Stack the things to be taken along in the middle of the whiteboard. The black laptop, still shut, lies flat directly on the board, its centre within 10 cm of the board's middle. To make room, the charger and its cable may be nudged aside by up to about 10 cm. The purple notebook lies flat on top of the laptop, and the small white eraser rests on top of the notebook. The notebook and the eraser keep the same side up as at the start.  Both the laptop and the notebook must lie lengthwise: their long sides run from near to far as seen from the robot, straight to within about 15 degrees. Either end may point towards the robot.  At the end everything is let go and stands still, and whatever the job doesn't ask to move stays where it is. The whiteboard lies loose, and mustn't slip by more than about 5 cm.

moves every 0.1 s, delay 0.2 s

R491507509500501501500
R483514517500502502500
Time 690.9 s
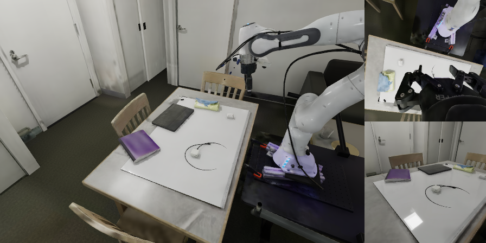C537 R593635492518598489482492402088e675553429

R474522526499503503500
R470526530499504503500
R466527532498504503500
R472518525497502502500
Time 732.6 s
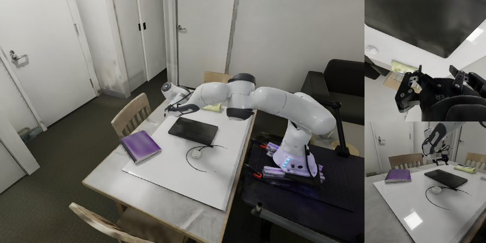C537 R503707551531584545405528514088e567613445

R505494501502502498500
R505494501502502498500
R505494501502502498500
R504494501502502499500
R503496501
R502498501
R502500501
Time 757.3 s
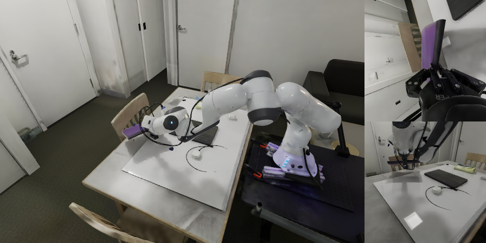C537 R449688479456562565538578451020e576595414

R537496513498520503490
R538497513498520503490
R540497514498521503490
R536497514498519503490
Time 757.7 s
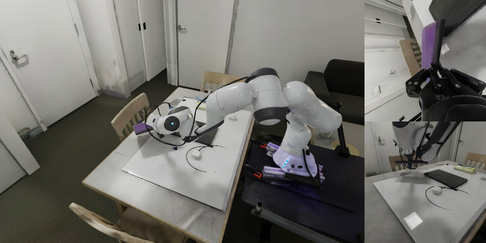C537 R460688483467562571529578445020e579592410

R538496514498521503490
R540496515499522504490
R535495513499520504490
R537495513499520504490
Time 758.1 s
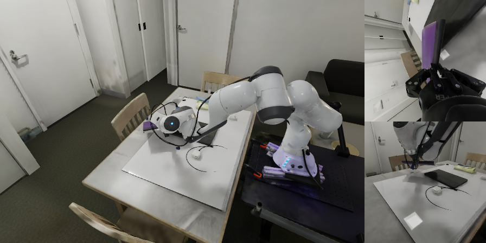C537 R473688488483562576518578440020e582589408

R539496514499522504490
R535496512499520504490
R536496513499520504490
R538495514499521504490
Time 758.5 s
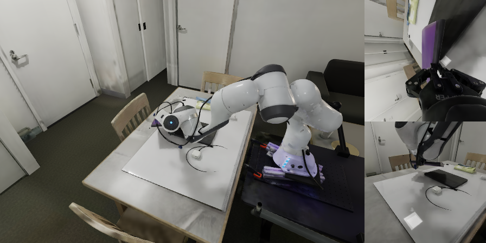C537 R485688492498562578506578438020e583587407

R534495512499520504490
R536495513500521504490
R537496513500522504490
R532496511500520504490
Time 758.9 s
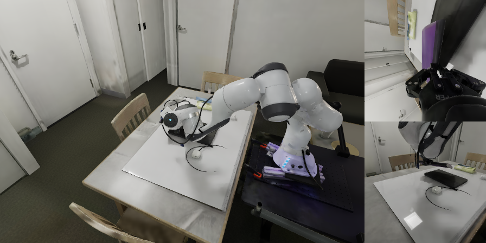C537 R497688496512562577495578438020e584586408

R528504511500518504490
R526511510500517504490
R516525506500513504490
R506536504500509504490
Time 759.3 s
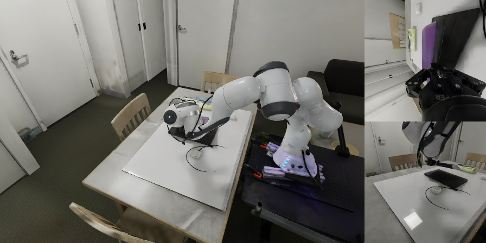C537 R506688499524562574485578439020e584585408

R498531503501505504490e486518504
R491533500502503504490e485523502
R486532499502502505490
R484527500502502505490
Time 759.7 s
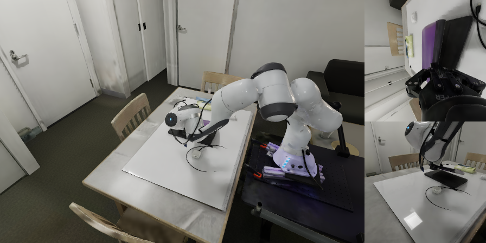C537 R513697498530563571481577439020e583587408

R482526501502502505490
R482527502501501504490
R482527502501501504490
R483527503500501504490
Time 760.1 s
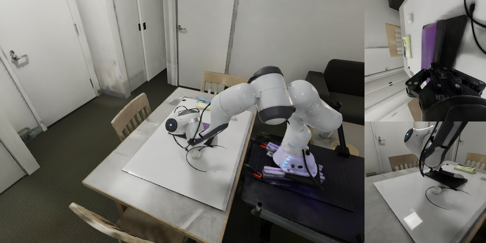C537 R512701497530562572480578441020e581590408

R484527504500501504490
R484527504499501504490
R485527504499501504490
R485528504498501504490
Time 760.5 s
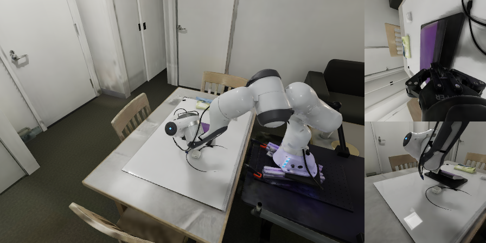C537 R512704496530561573480579442020e580593407

R486528504498501504490
R486526505498501504522
R487524505498501504522
R487522506498501504522
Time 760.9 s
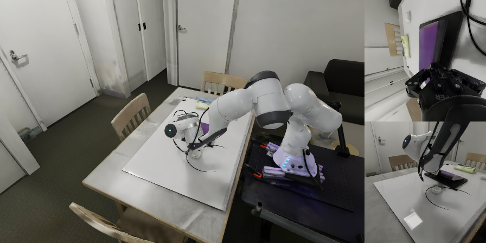C537 R511706495530561574480579442020e579594407

R487517507499502504513
R487513506499502504500
R487511505499502504500
R487511505499502504500
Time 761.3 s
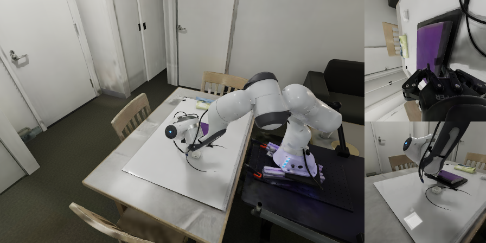C537 R511709496529562573480579441042e579595408

R488511505499502504500
R488511505499502504500
R488511505499501503500
R488511505499501503500
R488511505499501503500
R488511505499501503500
R488511505499501503500
R489510505500501503500
R492508504
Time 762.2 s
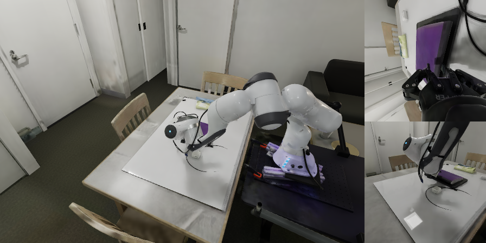C537 R510709496529563572479578441042e578596408

R495506502
R497504499
R498503498
R499502498
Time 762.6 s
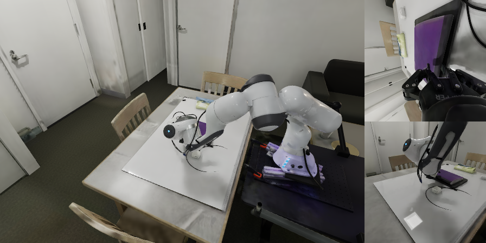C537 R508711497529563572478578441042e577598409

R500502498
R500502498
R500502499
R500502499
R500502499
R500502499
R500502499
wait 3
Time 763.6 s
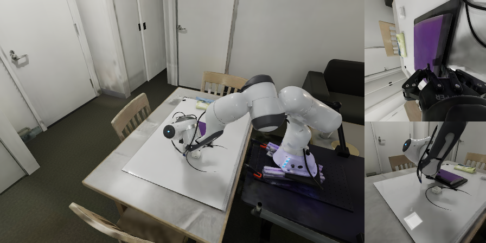C537 R508711497528563572477578441042e577599409

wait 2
R496496489
R493492480
R492477476
R495462476
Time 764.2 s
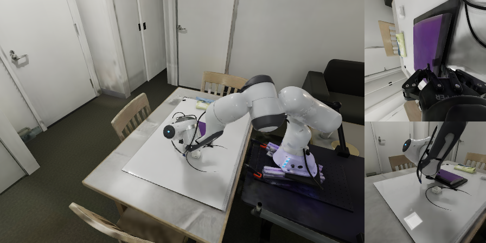C537 R507712496527564572477577441042e577598408

R505443485499502500500
R515429495497502500500
R531442508493501500505
R546461518489499500505
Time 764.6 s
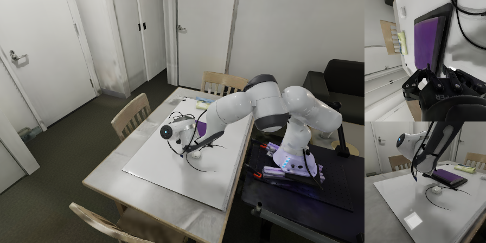C537 R503704491526563573476578441042e579595407

R556481523486497500500
R549493518488496500500
R549499516488495500500
R548501515488494500500
